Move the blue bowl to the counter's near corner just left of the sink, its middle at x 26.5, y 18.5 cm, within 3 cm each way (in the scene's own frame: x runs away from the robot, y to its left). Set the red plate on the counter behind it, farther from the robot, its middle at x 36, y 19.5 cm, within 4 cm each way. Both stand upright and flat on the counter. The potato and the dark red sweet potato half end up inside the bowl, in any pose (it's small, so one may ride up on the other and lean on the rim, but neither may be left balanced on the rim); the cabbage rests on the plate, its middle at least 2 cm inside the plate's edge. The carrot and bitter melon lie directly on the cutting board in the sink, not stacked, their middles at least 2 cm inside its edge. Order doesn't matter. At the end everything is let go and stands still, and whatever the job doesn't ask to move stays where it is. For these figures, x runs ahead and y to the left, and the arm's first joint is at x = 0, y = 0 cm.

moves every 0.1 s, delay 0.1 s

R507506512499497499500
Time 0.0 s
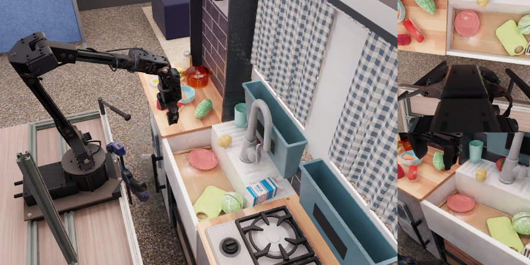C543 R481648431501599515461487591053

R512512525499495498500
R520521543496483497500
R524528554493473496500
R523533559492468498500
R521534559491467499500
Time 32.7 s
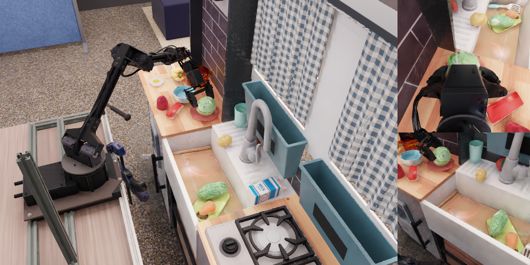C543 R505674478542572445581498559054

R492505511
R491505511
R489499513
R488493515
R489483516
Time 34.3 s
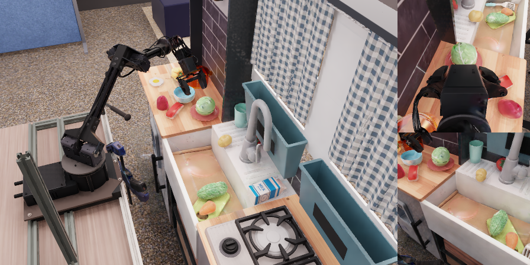C543 R500667485542573445581497558054

hold
R501504503513506505469
R503507507525513511469
R506504509529517513481
R509502508528518513500
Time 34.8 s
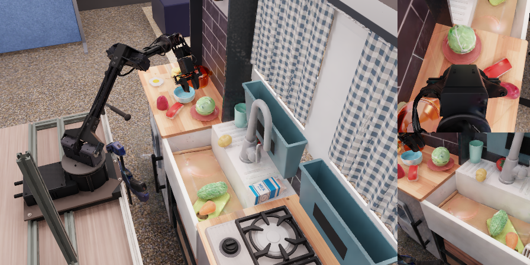C543 R496670491524591465587496548023

R510504508526520515500
R508504509525520516500
R508509509523520518500
R507513507521520520500
R508510500511513511500
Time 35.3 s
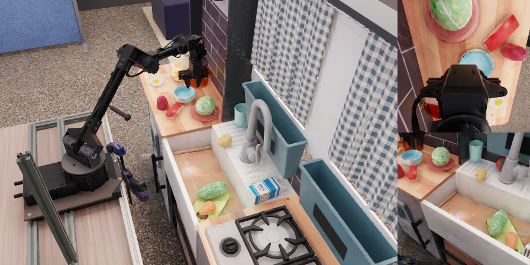C543 R497671499487599510597511520023

R509506494501506502500
R505505495499503500500
R503505496
R504503497
R504503497
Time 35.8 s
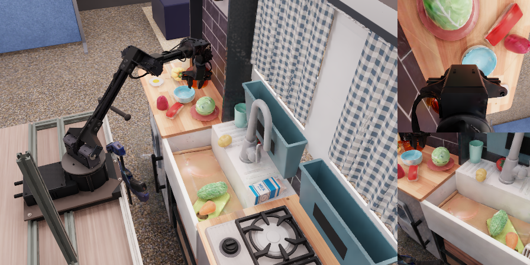C543 R498673498485598512598513516023

R503502497
R502502498
R501502498
R501501499
hold
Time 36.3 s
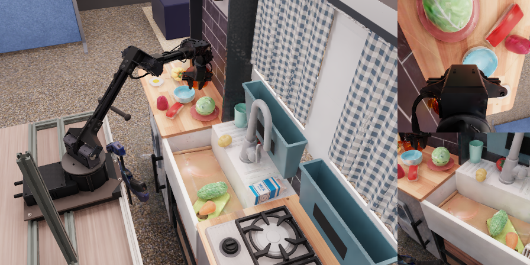C543 R499673497485598512598513515023

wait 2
R496507502500499500500
R493513505500498500500
R494515503
R493515502
R495511502
R495507502
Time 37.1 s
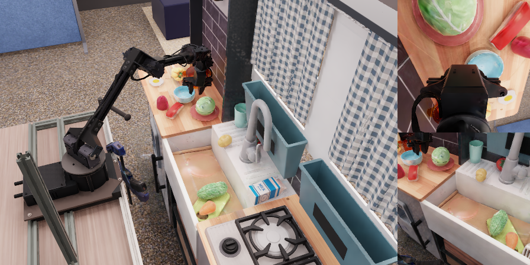C543 R499679497485598512598513514023

R496504502500498500477
R496501502500498500477
R496501502500498500490
R496501502500499500495
R496501502500499500495
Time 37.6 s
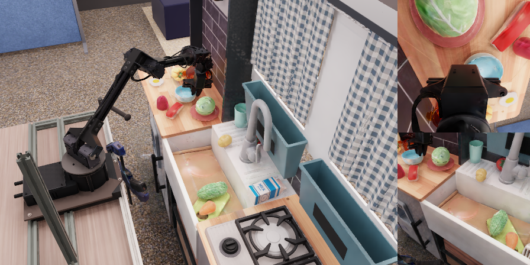C543 R499680497486598512598513513006

R496500502500498500495
R500491501500499500495
R504482500500501500495
R505479500
R505481498500500499495
R505480499
R504480500
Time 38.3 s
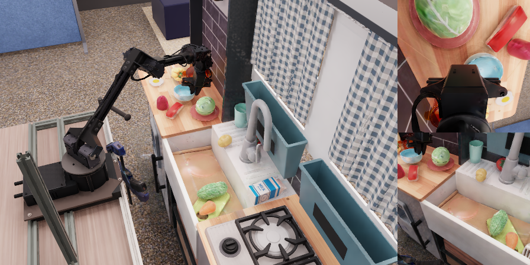C543 R498676496483598510598515514006

R504487500
R503491500
R503493500
R503494500
R503494500
R503494499
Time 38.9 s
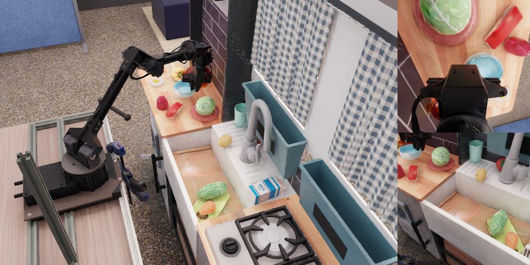C543 R498674496484598510598515515006

R502495500
R501497500
R501498500
hold
hold
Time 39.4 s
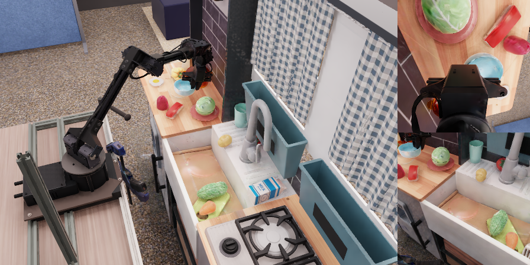C543 R499673497484598510598514515006

hold
R499496493
R498491486
R492484475
R488484466502500500495
R484489458
R482495455
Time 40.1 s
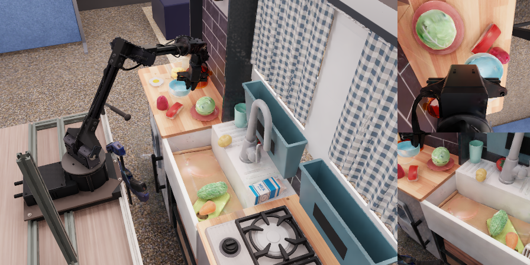C543 R494667484485598511598513515006

R481501453500503500495
R482503453500505500495
R489505457499506500495
R496506461499506500495
R501515474499505500495
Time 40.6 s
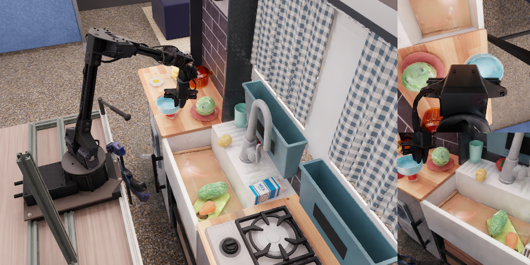C543 R486668463486599510599513508006

R501524483499505502495
R500527491500503502495
R498528494
R497522496
R497516497
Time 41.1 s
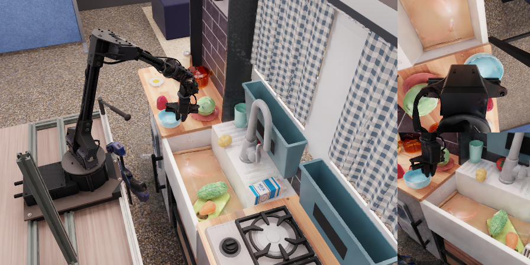C543 R488677459488599510599512505006

R498510498500501501519
R498507497500501501519
R498505498500500501513
R498505498
R498504498
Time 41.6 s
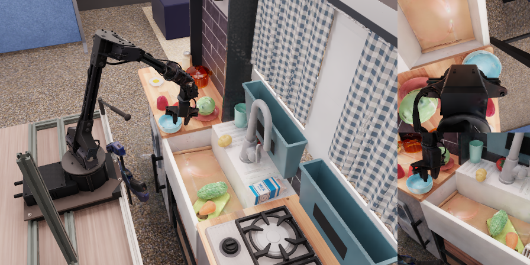C543 R488679459488599510599512504023

R498504498
R498504498
R500502499
hold
hold
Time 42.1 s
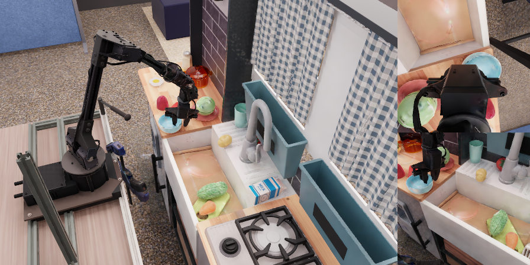C543 R487680459487599510599513504023

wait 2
R503488499500501500500
R507474498500502498500
R521471487502514495527
R534471476505526491527
R549477466508535490515
R558483462511539490500
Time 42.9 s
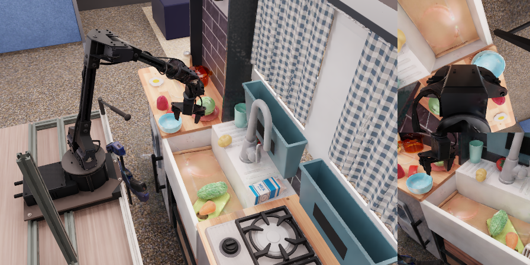C543 R498670451499598518597506476049

R553496463511537493500
R548505466510533495500
R536511476508525498500
R527515483507520499500
R516507493504511499500
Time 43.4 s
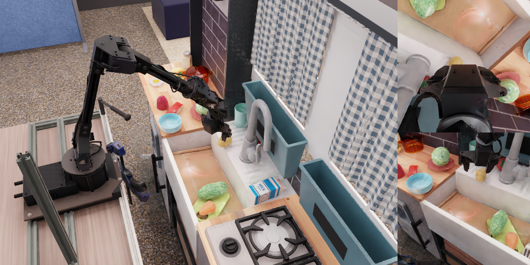C543 R517673437518594530573508432049

R507501498501504499500
R504497501
R503496501
R503497501
R503497502
R503497501
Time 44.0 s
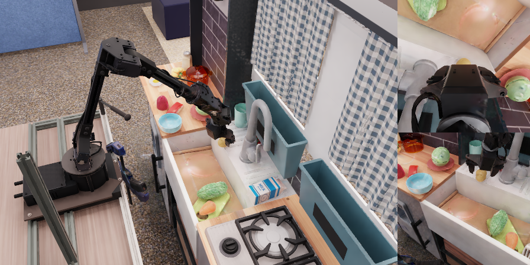C543 R519674436519593530570508429049

R502498501
hold
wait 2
R501507505500499500500
R501515510
R501518510
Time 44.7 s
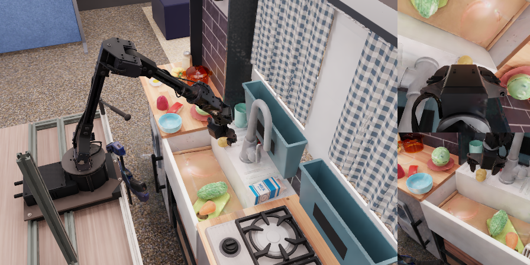C543 R521675436522593530569507428049

R500517508
R499513507
R499510506
R499506505500497500469
R498503504500497500469
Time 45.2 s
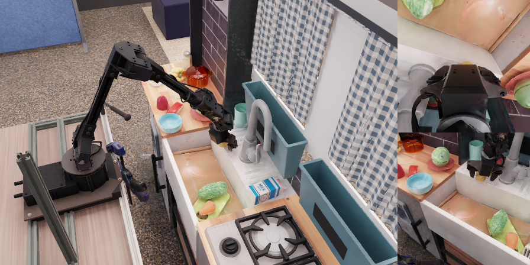C543 R521681438521593530568508427038

R498502503500498500481
R498501503500499500488
R499501504500499500489
R498502503500498500489
R496496499500499501490
R494491495499500502490
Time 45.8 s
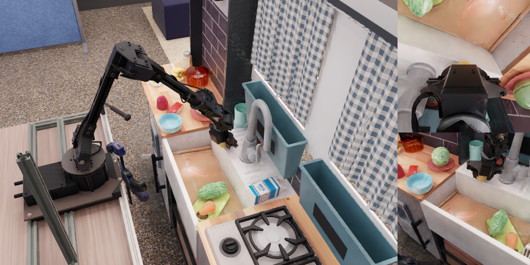C543 R521681438521593531569508428030

R495486495
R496484497
R498484497
R497486497
R498492497
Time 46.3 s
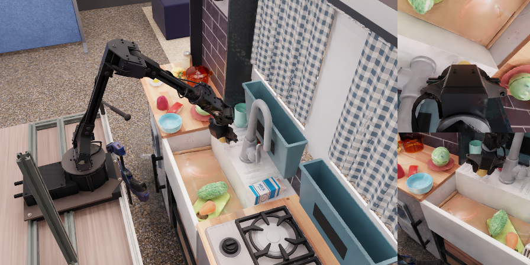C543 R521674438521593531569508428030

R499496497
R498498497
R498499497
R498499497
R498499497
R498499498
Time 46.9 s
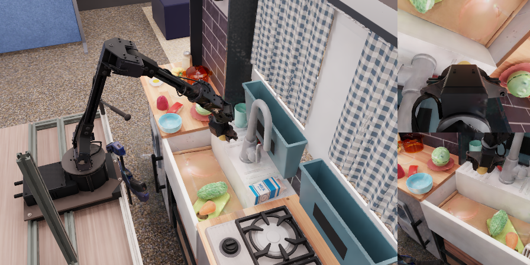C543 R521673438521593531570508429030

hold
hold
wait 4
R499499503496483493490
R497498506492467486490
R495496507491463485490
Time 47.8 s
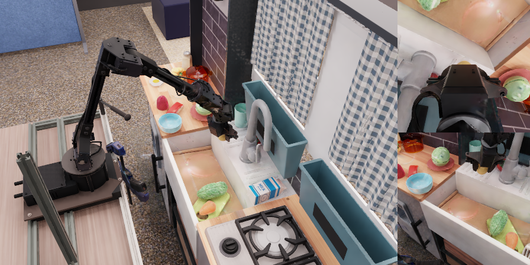C543 R519673438521593530584499445030

R494495508491463485490
R494495509490463485490
R493495508490463485490
R493494509490463486490
R492494509490463486490
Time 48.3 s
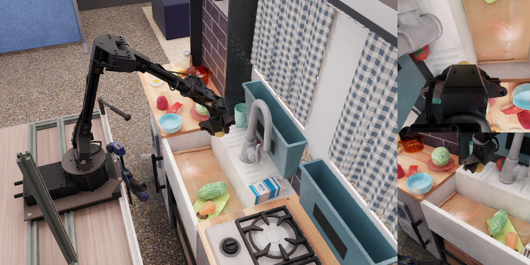C543 R516671441524593528595472513030

R492494510490463486490
R492495510489463486490
R492495510489463487490
R490495510488463487490
R491495510488463487490
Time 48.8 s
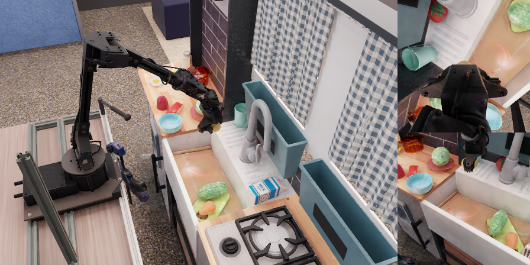C543 R511669444526593526556464575030

R491495510488462487490
R491496510488462488490
R490496509488463488490
R490496510488463488490
R489497510487463489490
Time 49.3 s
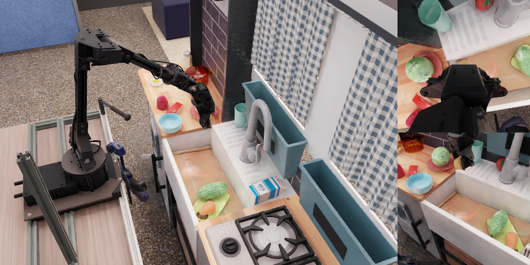C543 R506667447528593522487481597030

R490497510487463489490
R489497510487462489490
R489497509487463490490
R489497509486463490490
R489498509486462490490
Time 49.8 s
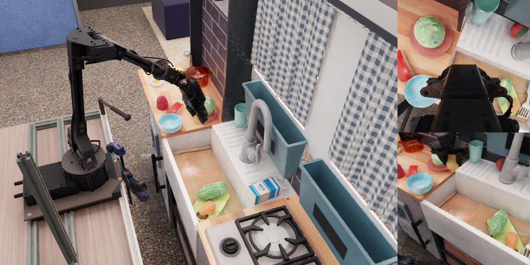C543 R502666449531594517427512568030

R488499509486462491490
R488499508485463492490
R488500507484463492490
R488500507484463492490
R487500508484463493490
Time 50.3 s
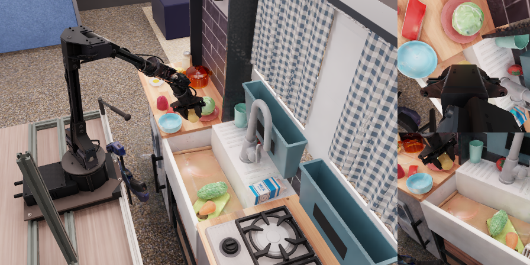C543 R497666452535593512406535501030

R487500508484463493490
R487501507484463493490
R487502506483463494490
R488502506482463494490
R488502506483463494490
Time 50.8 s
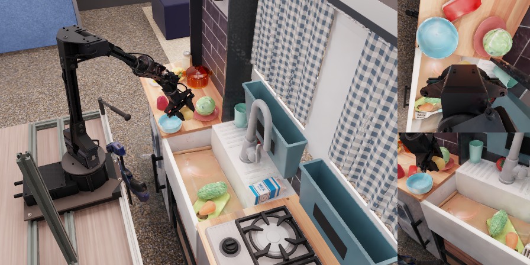C543 R491667454540591508435534433030

R488503506483463494490
R487505504481463495490
R487508504480464496490
R488507504481464496490
R488507504481464496490
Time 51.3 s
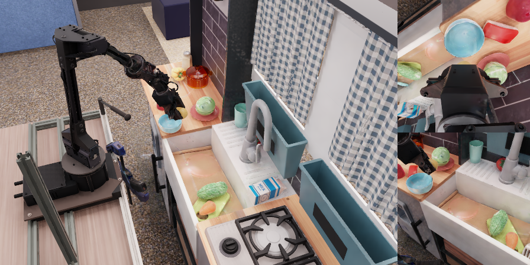C543 R487668456545589505495509400030

R489507503480464497490
R489508504480463497490
R490509503480464497490
R491510502479464497490
R493514503482469498490
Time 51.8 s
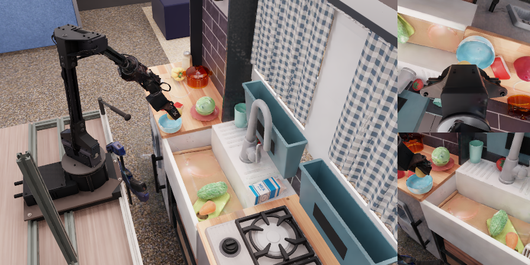C543 R483670457549587504556472422030

R494517504486474499490
R495517502493485500490
R496516501498495501490
R496510501500499502514
R496506502500499502509
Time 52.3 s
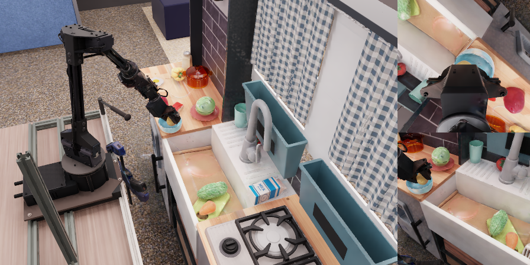C543 R482676457550586503570461440033

R497504503500499501505
R497503502
R497503502
R498502503
R498502502
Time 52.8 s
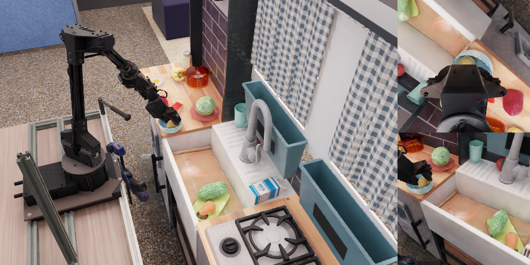C543 R482676457550587503571461441039

R499502501
hold
hold
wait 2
R496491499500502500500
R493481499501503500500
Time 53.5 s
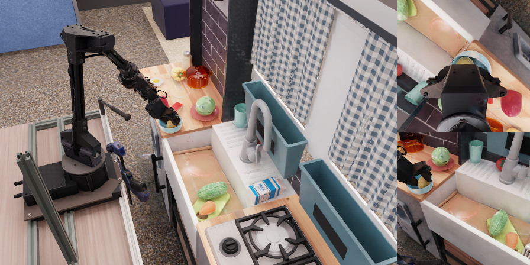C543 R481677457549587503571462440039

R488475512506511504514
R485471525512520507514
R483479538513525508508
R482486546513528510500
R484494545510526510500
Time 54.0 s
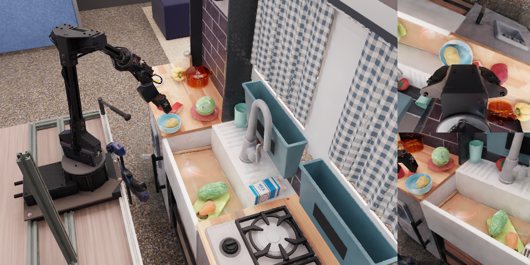C543 R473667469537593502546484413052

R487503540507524510500
R492507532506521509500
R494509524505518507500
R498506512502510504500
R499501504
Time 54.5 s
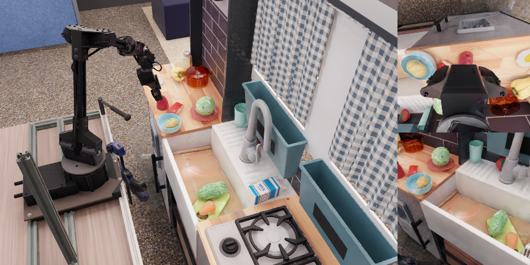C543 R469670483525597502515498401052

hold
hold
hold
hold
hold
hold
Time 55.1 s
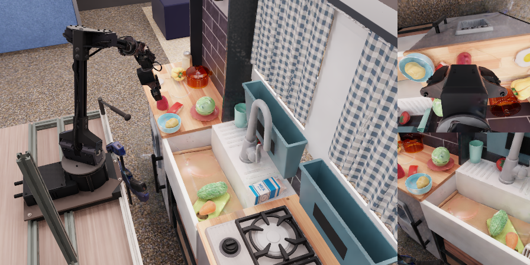C543 R469669483525597501514498401052

hold
hold
R505508501500502499500
R511518502501504499500
R509523499
R506523495499501500500
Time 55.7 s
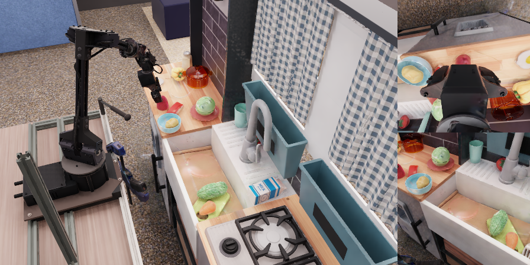C543 R469674484524597501512499401052

R506517495
R507512496
R506507497499501499471
R505503497500501499471
R505502497500501499482
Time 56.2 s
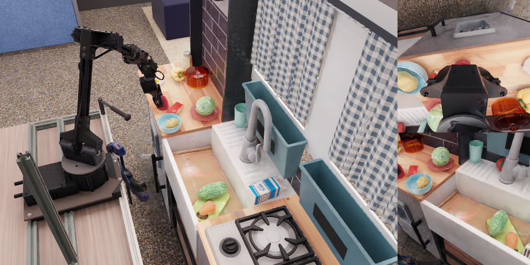C543 R470679484524597501512498401032

R504502498500501500491
R504502498500500499491
R504502498500500499491
R503493500
R502484502501501500490
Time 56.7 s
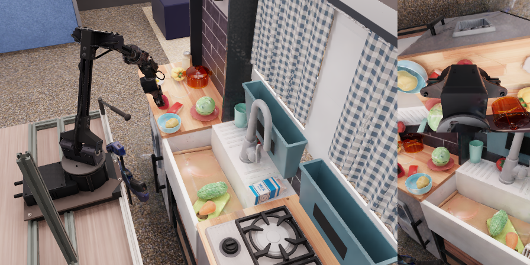C543 R471679484524597501512498401032

R502482502
R501482500
R501482501
R501484502
R500490502
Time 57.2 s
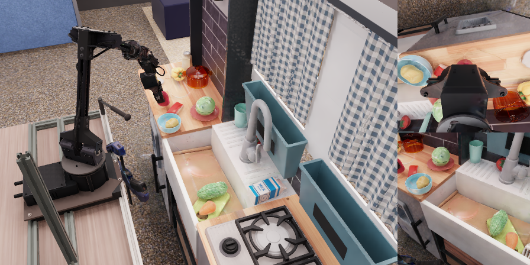C543 R471673483525597499511496401032

R500494501
R500496500
R500496501
R500496501
R499497500
R500498500
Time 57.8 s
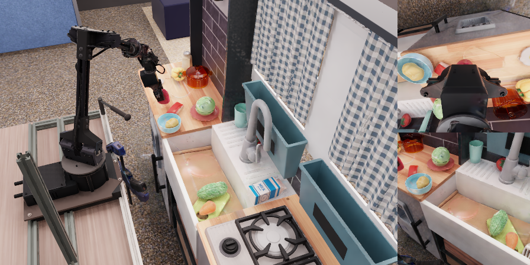C543 R471672484525597500511497401032

hold
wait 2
R498493493504508509490
R496487486509515517490
R502484476510520522490
R505485469510522525490
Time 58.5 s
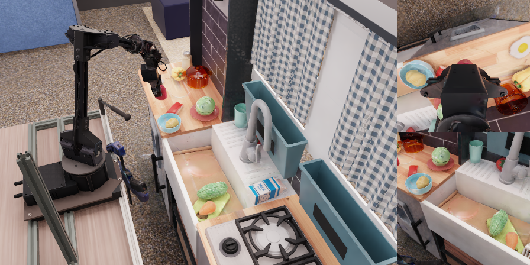C543 R470666481503599510493510401032

R508492465507524526490
R508497463505524527490
R507509463502522529490
R508517465500522531490
R511521474498516522490
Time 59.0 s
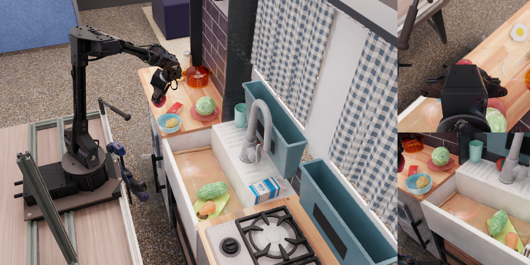C543 R472664466462588528452507412032

R513524482497510513490
R509520490499505506490
R506516494499502502490
R503510497499501501518
R500507498499501500518
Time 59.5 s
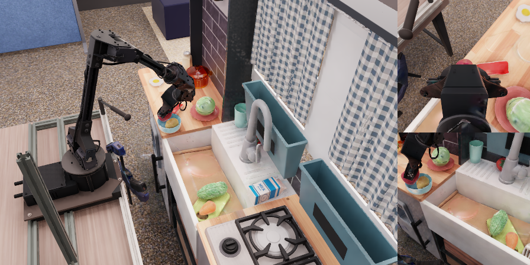C543 R476671461453583529445499416036

R499505498499501500512
R499504498
R499504499
R499504499
R500503499
